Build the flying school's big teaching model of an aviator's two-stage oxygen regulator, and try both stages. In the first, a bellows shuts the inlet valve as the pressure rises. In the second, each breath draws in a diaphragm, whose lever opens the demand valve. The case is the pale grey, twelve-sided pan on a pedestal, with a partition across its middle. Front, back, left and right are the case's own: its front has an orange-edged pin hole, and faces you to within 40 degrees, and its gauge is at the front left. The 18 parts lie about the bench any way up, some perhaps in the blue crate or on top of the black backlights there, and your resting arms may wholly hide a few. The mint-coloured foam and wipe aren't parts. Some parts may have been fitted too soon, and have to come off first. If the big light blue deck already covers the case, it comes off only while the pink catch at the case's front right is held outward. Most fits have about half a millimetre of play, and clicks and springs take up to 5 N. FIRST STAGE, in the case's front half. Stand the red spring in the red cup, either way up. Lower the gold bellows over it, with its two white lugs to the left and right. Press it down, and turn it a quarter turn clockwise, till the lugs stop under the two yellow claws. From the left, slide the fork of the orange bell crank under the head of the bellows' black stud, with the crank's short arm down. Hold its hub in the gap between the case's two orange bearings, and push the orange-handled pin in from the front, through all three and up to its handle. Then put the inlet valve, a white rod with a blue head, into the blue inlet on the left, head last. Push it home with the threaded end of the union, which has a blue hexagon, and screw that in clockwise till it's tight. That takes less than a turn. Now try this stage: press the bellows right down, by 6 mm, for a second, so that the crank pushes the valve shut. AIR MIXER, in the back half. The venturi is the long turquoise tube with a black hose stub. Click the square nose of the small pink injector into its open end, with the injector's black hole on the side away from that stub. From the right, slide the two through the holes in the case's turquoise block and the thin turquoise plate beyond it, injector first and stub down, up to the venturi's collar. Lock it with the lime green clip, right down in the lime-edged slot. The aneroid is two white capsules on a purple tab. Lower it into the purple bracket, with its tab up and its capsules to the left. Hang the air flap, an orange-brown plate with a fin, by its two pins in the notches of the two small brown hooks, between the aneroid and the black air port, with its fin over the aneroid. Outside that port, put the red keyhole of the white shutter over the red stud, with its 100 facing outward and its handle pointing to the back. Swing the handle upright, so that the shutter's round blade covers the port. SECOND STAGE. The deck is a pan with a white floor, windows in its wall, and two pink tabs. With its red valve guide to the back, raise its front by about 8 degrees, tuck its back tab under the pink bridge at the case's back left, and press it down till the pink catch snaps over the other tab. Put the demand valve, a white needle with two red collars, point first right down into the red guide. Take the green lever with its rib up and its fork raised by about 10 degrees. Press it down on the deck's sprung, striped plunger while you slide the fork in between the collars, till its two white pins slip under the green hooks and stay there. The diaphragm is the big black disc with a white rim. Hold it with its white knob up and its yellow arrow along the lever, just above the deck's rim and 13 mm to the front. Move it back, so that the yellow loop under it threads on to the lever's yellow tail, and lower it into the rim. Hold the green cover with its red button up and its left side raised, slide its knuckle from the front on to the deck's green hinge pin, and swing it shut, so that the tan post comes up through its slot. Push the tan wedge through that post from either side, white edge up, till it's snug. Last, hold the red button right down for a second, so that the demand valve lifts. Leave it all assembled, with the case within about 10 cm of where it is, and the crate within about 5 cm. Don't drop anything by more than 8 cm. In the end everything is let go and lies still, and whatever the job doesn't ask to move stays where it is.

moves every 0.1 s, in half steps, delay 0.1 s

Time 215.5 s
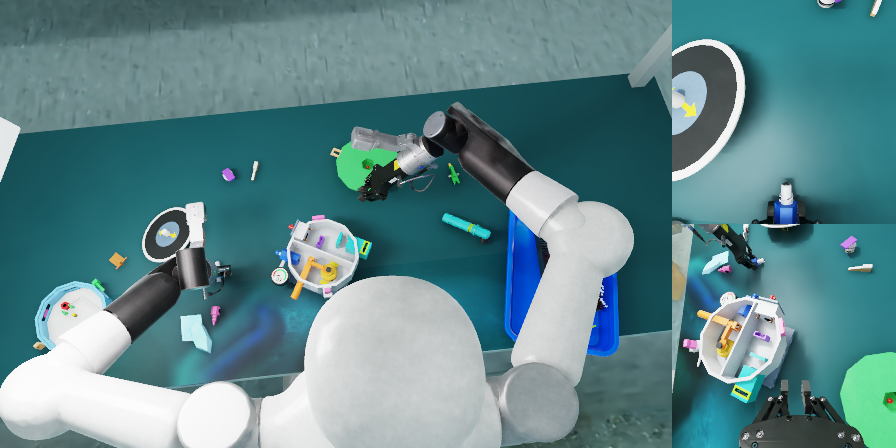C569 R509771371436575484501521598016e595701319 L418813337496597525599500517026e384709264

L502502498
hold
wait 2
L502478498
L500456498
